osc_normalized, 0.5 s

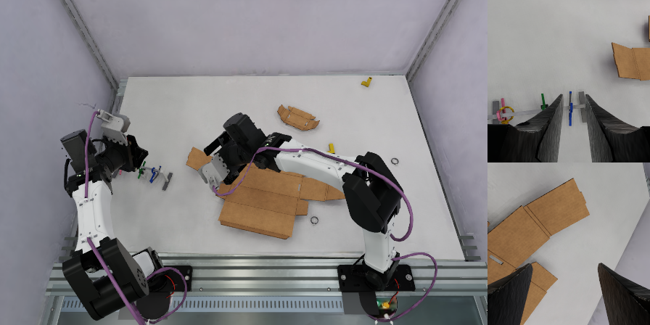R 326 126 135, 20 73 -66, 55 47 69, 68. L 318 346 178, 82 -37 -44, -37 -93 9, 22. Camera -167 21 946, 50 4 -87, 0 -100 -4

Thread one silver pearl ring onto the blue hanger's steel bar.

[0.209, -0.797, -0.027, 0.057, 0.280, -0.636, -0.25, -0.056, -0.815, 0.018, 0.096, 0.244, -0.071, 0.21]
